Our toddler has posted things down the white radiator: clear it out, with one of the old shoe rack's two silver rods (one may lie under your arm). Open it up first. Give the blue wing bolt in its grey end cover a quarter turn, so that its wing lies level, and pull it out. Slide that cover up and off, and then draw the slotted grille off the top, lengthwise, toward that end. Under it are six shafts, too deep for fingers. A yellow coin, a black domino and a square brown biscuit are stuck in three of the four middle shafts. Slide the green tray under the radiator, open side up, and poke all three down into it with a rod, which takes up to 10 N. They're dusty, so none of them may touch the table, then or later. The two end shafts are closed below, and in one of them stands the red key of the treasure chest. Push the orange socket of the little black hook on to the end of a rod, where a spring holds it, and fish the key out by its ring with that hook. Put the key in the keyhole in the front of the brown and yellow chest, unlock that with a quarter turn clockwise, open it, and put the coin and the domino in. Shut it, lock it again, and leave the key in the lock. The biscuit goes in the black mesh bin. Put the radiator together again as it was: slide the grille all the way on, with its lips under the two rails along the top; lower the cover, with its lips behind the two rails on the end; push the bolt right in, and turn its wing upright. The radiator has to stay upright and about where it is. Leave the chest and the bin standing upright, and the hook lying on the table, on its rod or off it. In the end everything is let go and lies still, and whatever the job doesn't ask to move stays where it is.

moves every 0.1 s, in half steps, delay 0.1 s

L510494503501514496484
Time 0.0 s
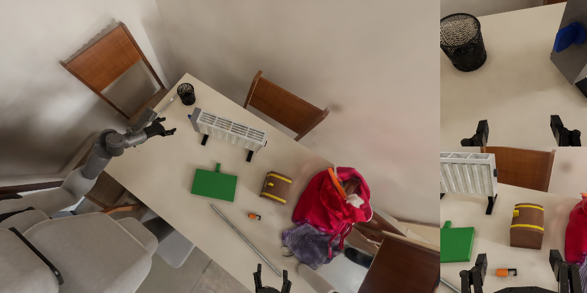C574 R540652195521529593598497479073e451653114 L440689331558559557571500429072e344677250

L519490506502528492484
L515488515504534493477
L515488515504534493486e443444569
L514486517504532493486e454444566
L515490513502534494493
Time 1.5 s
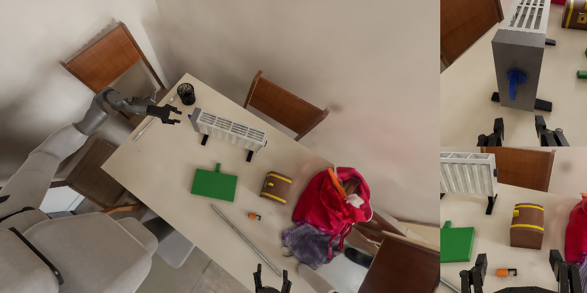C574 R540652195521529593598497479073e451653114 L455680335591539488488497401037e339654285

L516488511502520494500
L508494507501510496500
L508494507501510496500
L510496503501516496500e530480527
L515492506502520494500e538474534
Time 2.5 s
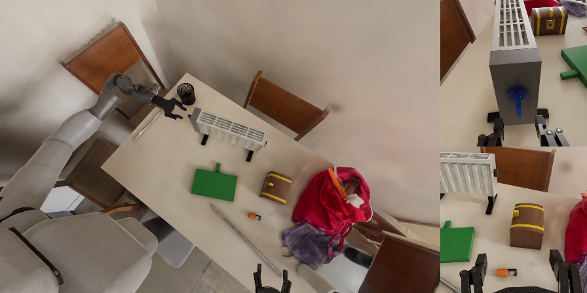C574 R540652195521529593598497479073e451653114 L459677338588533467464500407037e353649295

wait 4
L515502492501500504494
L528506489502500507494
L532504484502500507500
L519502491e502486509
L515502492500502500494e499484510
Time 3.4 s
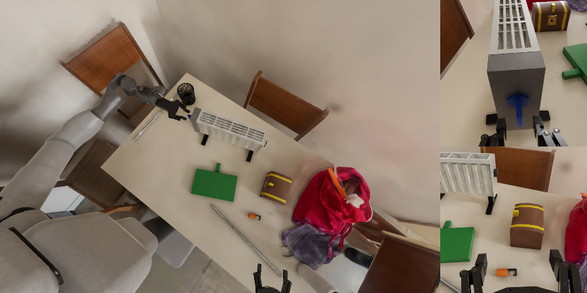C574 R540652195521529593598497479073e451653114 L464678336587537467465500406032e355649296

L511506497501500502494
L511506497
L512504493500500500494
L514504494500502500494
L514506496
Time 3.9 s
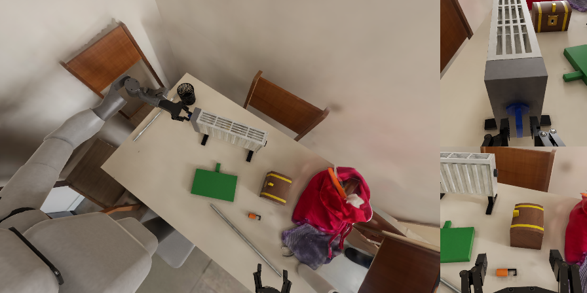C574 R540652195521529593598497479073e451653114 L467679335586538467464500407023e356648297

L511504497e498488508
L504502499500498500480e494488507
L498502501502498501480
L498500499500500500490
L498502499500500500494
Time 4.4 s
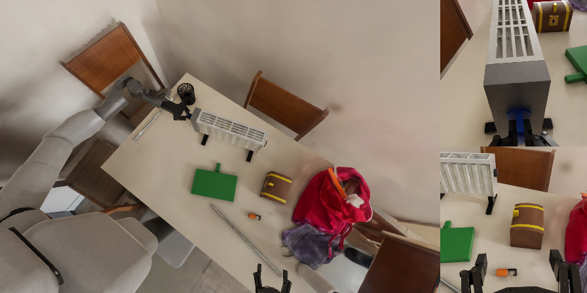C574 R540652195521529593598497479073e451653114 L469680334587538467464500407007e356647298

L500500500500500500494
L500500500500500500494
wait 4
L500500500514500494494
L500500500531500488494
L500500500535500485494
L500500500535500485494
L500500500535500485494
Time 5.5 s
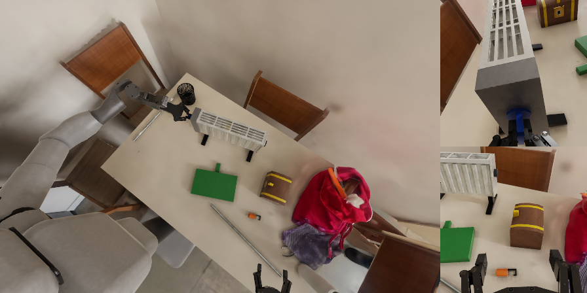C574 R540652195521529593598497479073e451653114 L469680334589537474465522409007e351647296

L500500500535498485494
L500500500535498487494
L500500500535498487494
L500500500535500485494
L500500500535500485494
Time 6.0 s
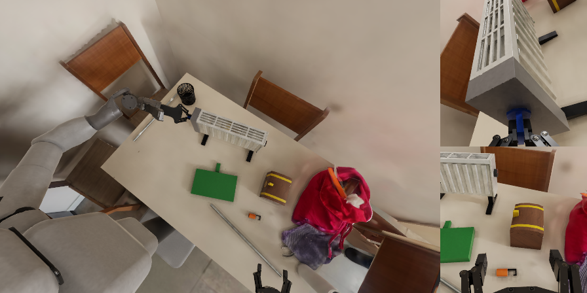C574 R540652195521529593598497479073e451653114 L469679335594532486470555422007e345648293

L500500500534500485494
L500500500534498485494
L500500500534498485494
L500500500533498487494
L500500500535500487494
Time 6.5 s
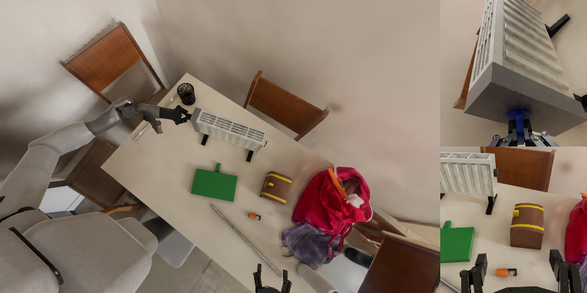C574 R540652195521529593598497479073e451653114 L469679335597522495479581445007e341650290

L500500500535500485494
L500500500534500485494
L500500500534498485494
L500500500534498485494
L500500500533500487494
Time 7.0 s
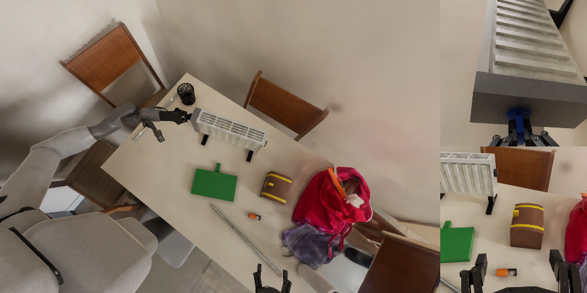C574 R540652195521529593598497479073e451653114 L469679335599510500490597476007e341653287

L500500500533500487494
L500498500534500485494
L500500500517500490494
hold
hold
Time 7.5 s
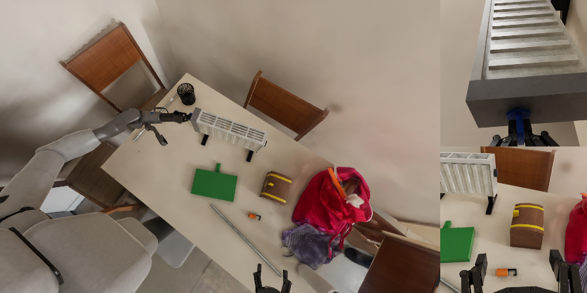C574 R540652195521529593598497479073e451653114 L469679335600500501500600500007e342656286

hold
L496500501
L491500504
L486500504
L486500506
L491500504
L495500503
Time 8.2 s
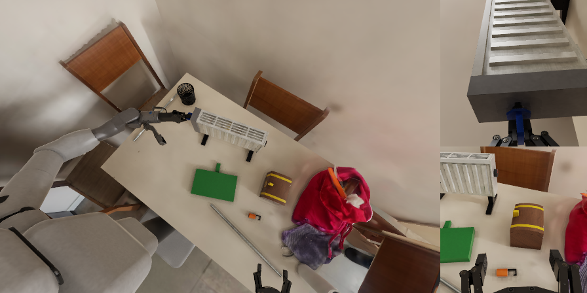C574 R540652195521529593598497479073e451653114 L468679336600500501500600500007e341655285

hold
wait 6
L478502504498498501494
L458502507
L451514482485498508494
L455522454473498515494
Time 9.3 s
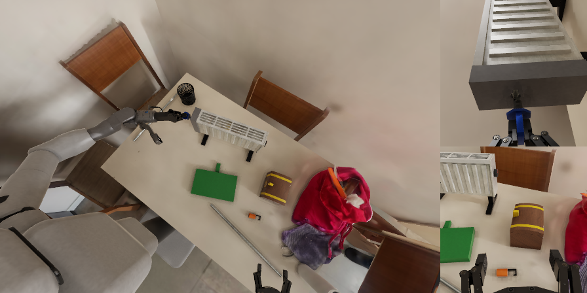C574 R540652195521529593598497479073e451653114 L462679336600501503499600496007e337653285

L474518459482500511494
L478516460482498511494
L473520455471496514494
L475528449467498520494
L482528455467498520494
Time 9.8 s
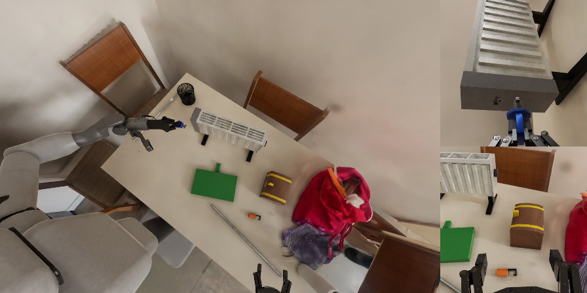C574 R540652195521529593598497479073e451653114 L454684327599514504487595473007e326646282

L490526464468496518494
L494528469468496518494
L500528473468498518494
L502526478470498518494
L506522485470496518494
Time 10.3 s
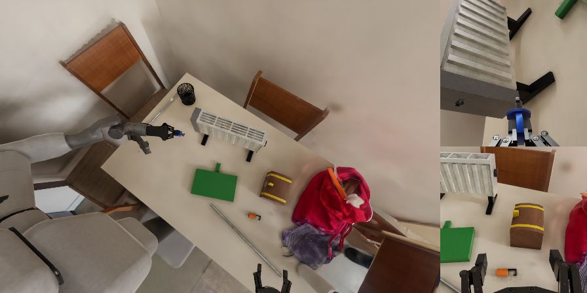C574 R540652195521529593598497479073e451653114 L451692319595531501474579445007e323642282

L508520486468496518494
L510520486468496516494
L512520487468496516494
L511522491468496518494
L511522491468496516494
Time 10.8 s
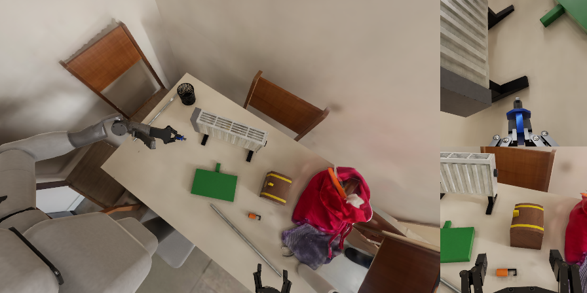C574 R540652195521529593598497479073e451653114 L453698316589546493466554423007e326643284

L511522491468496516494
L509524490468496518494
L511520491468496518494
L511520491468496518494
L513524491468496516494
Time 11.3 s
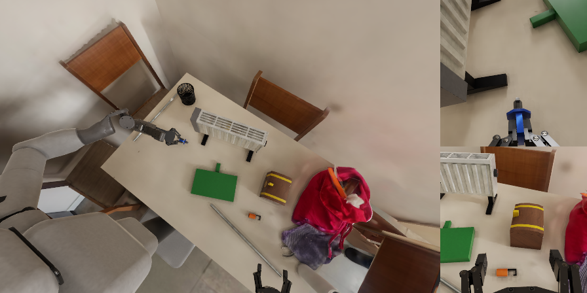C574 R540652195521529593598497479073e451653114 L454704313581556481463523410007e332647286

L510526493468496516494
L508514494481498509494
L507512498493498504494
L503516497494500505494
L503518497494500505494
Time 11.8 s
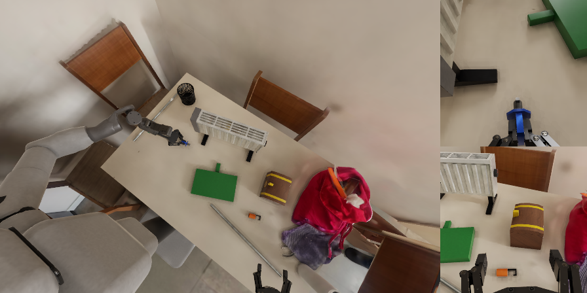C574 R540652195521529593598497479073e451653114 L456709312576559473464503407007e339651288

L504514499495500503494
L503514497
L503514497
L502514499
L501512498
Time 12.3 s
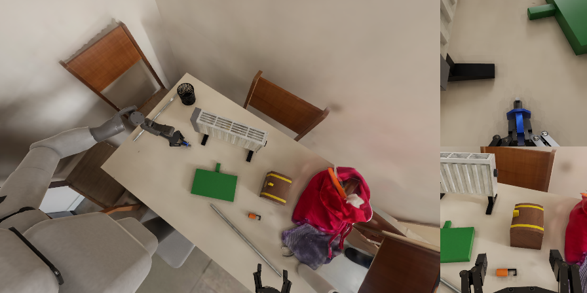C574 R540652195521529593598497479073e451653114 L456713312575559471464500407007e341652288

L501506496
L501504496
L501504496
L501504496
L499502496
L499502496
L499504496
L499504496
L499502496
L499502496
L499504496
L499504498
L499502498
L499502498500500500514
L499502498500500500509
L499502496500500500507
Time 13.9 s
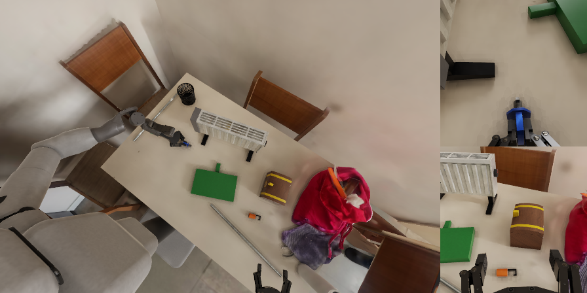C574 R540652195521529593598497479073e451653114 L456714312576559471464500407012e341652288

hold
hold
hold
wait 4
L488462511500500500531
L477422522498500499531
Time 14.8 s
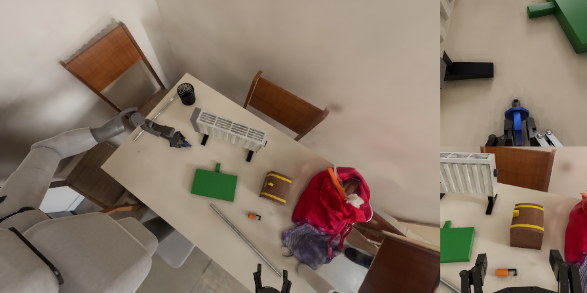C574 R540652195521529593598497479073e451653114 L455713311575559471464500407021e341652288

L500402544500500494540
L525404551499500489525
L538406555496498486520
L539408559496498486508
L540408557498498487500
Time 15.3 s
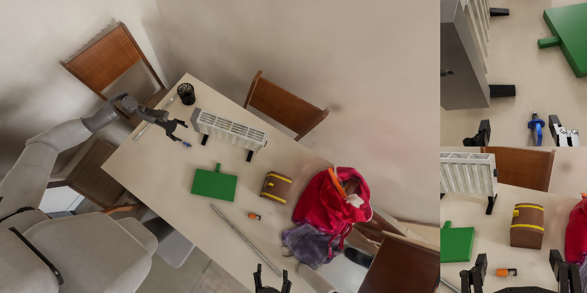C574 R540652195521529593598497479073e451653114 L458692321579553469464499407070e342647292

L540406557498498487500
L538406557496500486500
L538406557496500486500
L525440536498498491500
L512474516
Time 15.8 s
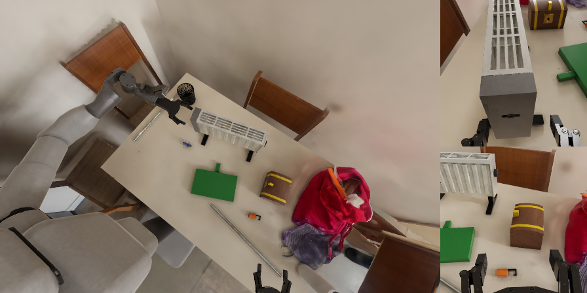C574 R540652195521529593598497479073e451653114 L466671333584543467464500407072e353644298

L501498502
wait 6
L516504496
L527510491
L531514488
L519510493
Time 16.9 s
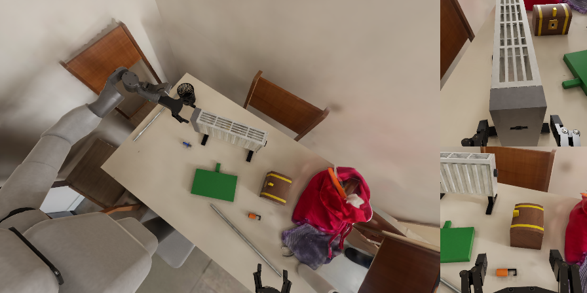C574 R540652195521529593598497479073e451653114 L470671333585542468465500406072e356644299

L514508496
L514508496e502488507
L514508494e502488507
L509510496
L509508496
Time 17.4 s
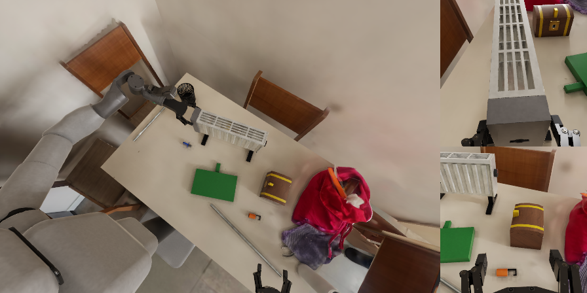C574 R540652195521529593598497479073e451653114 L474672332585542468465499406072e358644300

L512508495
L509506496
L506504500500500500460
L502502501502500501460
L500502500502500501460
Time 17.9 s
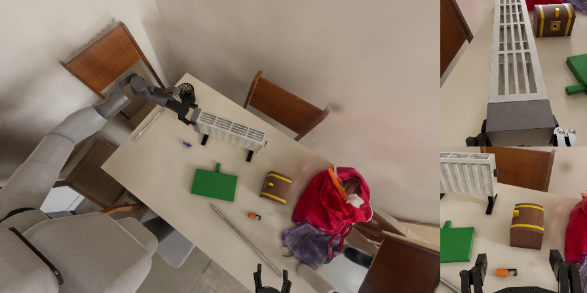C574 R540652195521529593598497479073e451653114 L476673331585542468465499406063e359644300

L500502500500502500460
L501502498500502500460
hold
hold
hold
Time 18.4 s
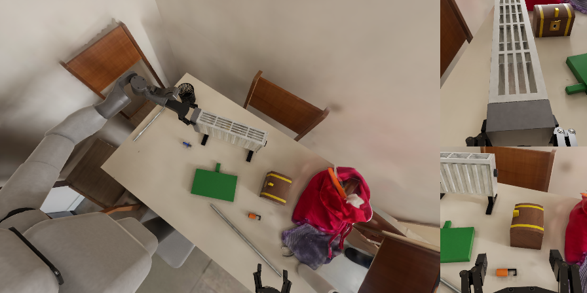C574 R540652195521529593598497479073e451653114 L476673331585542468465500406063e359644300

hold
L500482500
L500462500
L500444500
L500440500
L500442500
L500442500
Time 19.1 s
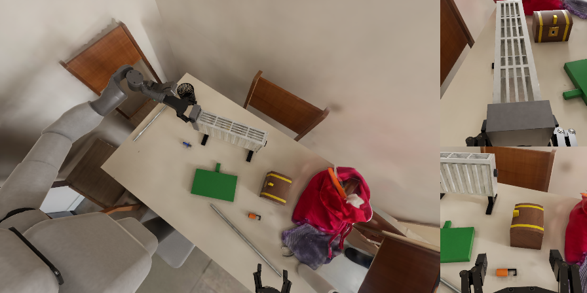C574 R540652195521529593598497479073e451653114 L476665331584543468465499407063e359641301

L500442500
L499442502e491470510
L481460509e479472508
L460480516
L443500523500498500490
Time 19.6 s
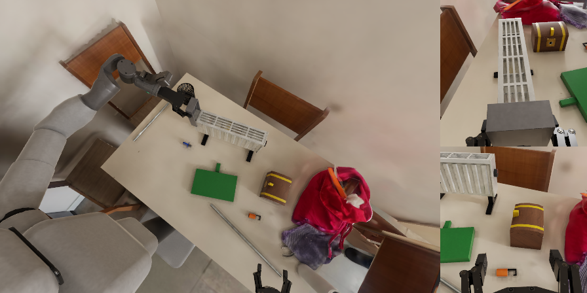C574 R540652195521529593598497479073e451653114 L474654332584543467464500407063e357636303

L436504527501496498490
L447506524
L449510527500494500490
L444516530498494499490e459486490
L434520535500492500490e455482489
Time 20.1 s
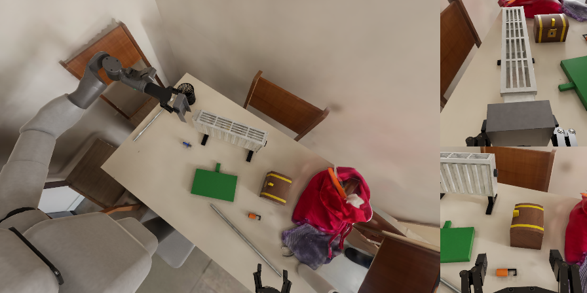C574 R540652195521529593598497479073e451653114 L460655338586542470467500406063e348634301

L453516526
L476528533500490500490
L492544543498486499490
L492550548498484499490
L519544537498488499490
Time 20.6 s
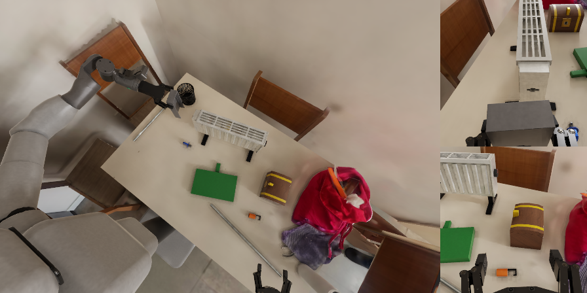C574 R540652195521529593598497479073e451653114 L453662347588542478476501403063e344634300

L544540529498488499490
L560538524498488499490
L541522518500492500490
L541522516500492500490
L552526523500490500490
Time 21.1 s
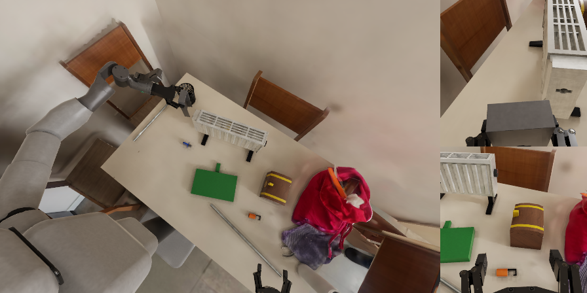C574 R540652195521529593598497479073e451653114 L462672354590542487485500401063e352638301

L563532520498490499490
L543520517499492498490
L541520516501492498490
L544524521500492500490
L547524516500494500490
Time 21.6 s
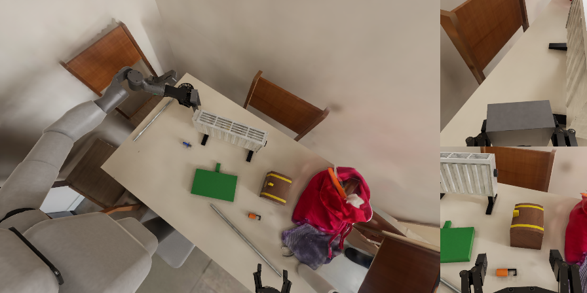C574 R540652195521529593598497479073e451653114 L474679359590542494493500400063e362641302

L537518517501492498490
L524510511
L515514506
L511516505500498500490
L509516505
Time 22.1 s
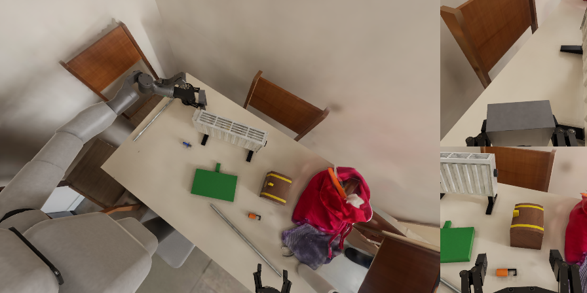C574 R540652195521529593598497479073e451653114 L481684361591542498497500400063e370642301

L507512504
L505508504
L504508501
L502510501
L500512500
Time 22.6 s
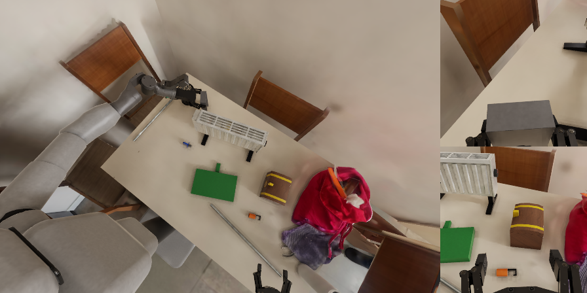C574 R540652195521529593598497479073e451653114 L483687362591542498498500400063e373643301

L498512499
L498508499
L500504500
hold
hold
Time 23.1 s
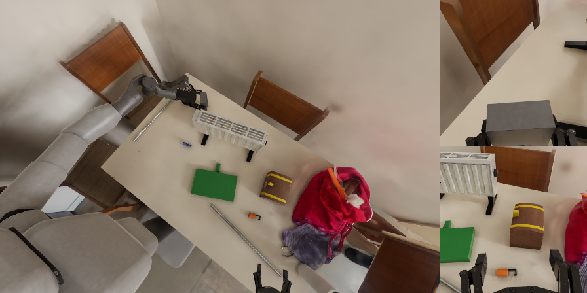C574 R540652195521529593598497479073e451653114 L483689362591542498498500400063e374643301

hold
hold
L500500500500498500514
L500500500500498500508
L498500499498500499507
hold
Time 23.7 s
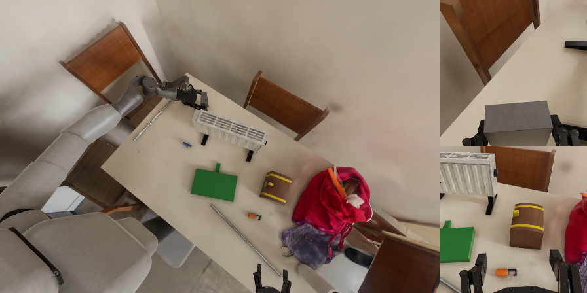C574 R540652195521529593598497479073e451653114 L483689362591542498498500400070e374643301

hold
hold
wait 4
L494478500
L485456500
L480442503
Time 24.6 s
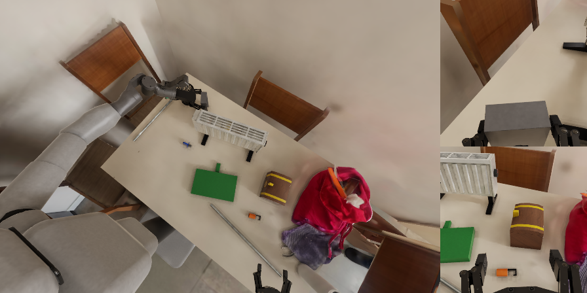C574 R540652195521529593598497479073e451653114 L482686362591542498498499400070e372643301

L483442501
L490434497
L496424493502502501500
L515410475503506503500
L531402463503508505500
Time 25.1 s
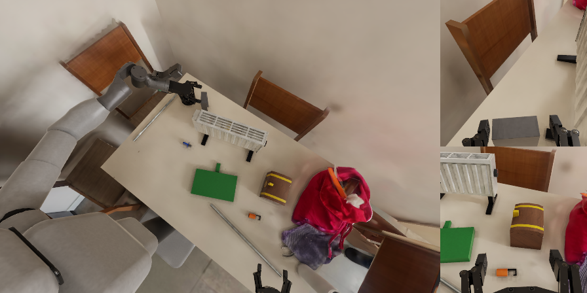C574 R540652195521529593598497479073e451653114 L480670360590543497497499400070e366638303

L545428453504510507500
L548462447504510507500
L550482442502512509500
L529488465500508506500
L531494465503508505500
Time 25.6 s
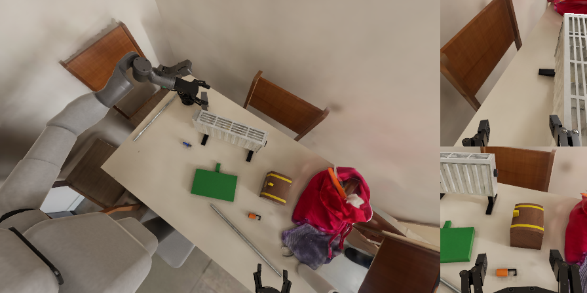C574 R540652195521529593598497479073e451653114 L490657349587548491489501401070e370633305

L540502455502508509500
L553502440502512509500
L534498462503508505500
L531502465502508507500
L540506455502508509500
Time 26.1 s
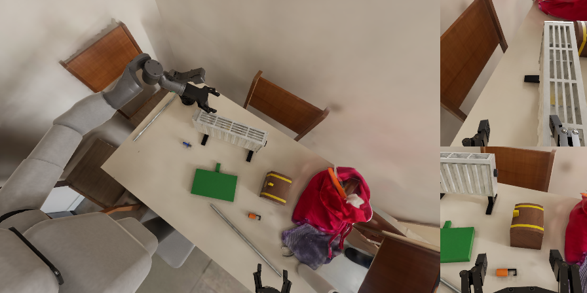C574 R540652195521529593598497479073e451653114 L499656339584553485482501402070e378631305

L553502440502512509500e552496492
L531504465502508507500
L533498466501506504500
L539502459502508509500
L547502445502512509500
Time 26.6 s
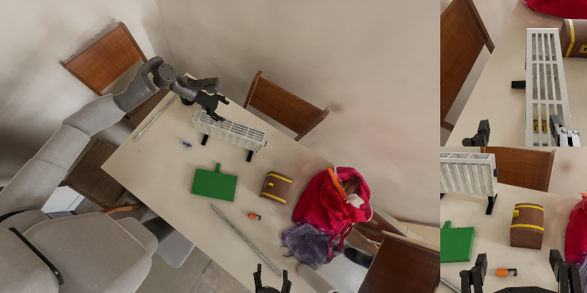C574 R540652195521529593598497479073e451653114 L509657328579558480474501403070e387630304

L531502465502506507500
L524504476501504504500
L524504476501504504500
L524504474501506504500
L518504480503504505500
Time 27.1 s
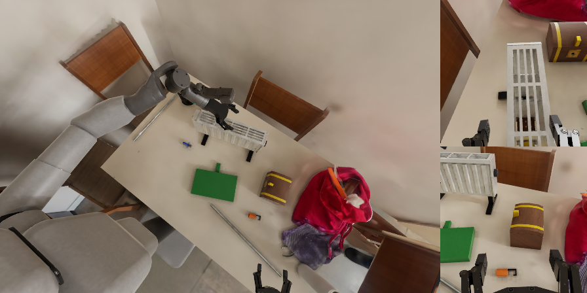C574 R540652195521529593598497479073e451653114 L517657319575561475468500405070e396627302

L515504485503504505500
L512502487
L509502490
L509504492501502502500
L509504492
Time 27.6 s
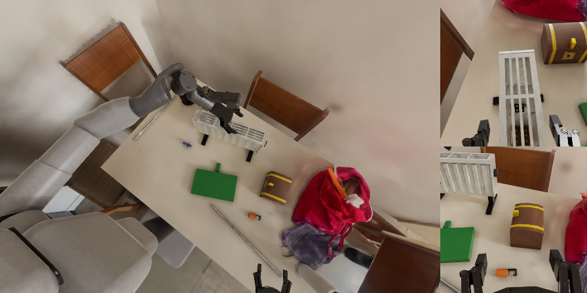C574 R540652195521529593598497479073e451653114 L520657315573563473465500406070e400625300

L509502490
L506504493499502502500
L501504496
hold
L499502504
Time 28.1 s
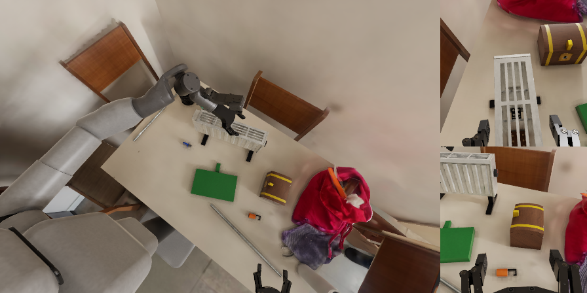C574 R540652195521529593598497479073e451653114 L522657313572564472464500407070e402624299

L499502502
L499504502
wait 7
L498516499
L498528499502498501500
L498530499
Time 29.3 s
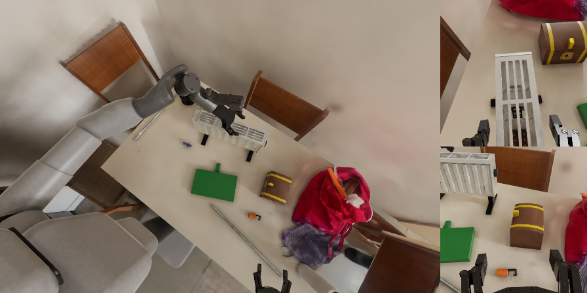C574 R540652195521529593598497479073e451653114 L522658314572564473464500407070e402624299

L498524501
L498520501
L498514501
L498512501
L499512502
